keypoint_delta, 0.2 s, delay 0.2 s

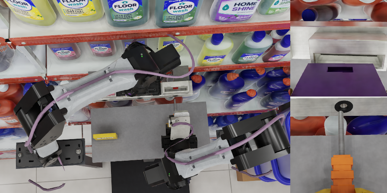R 94 1076 152, -2 65 76, 100 -4 6, 16. L -24 995 246, -7 100 5, 100 7 6, 68. Camera 1116, 0 98 22, 100 0 0

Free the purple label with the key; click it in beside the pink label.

R505486489518502499487502498 L499495502501496508526506510
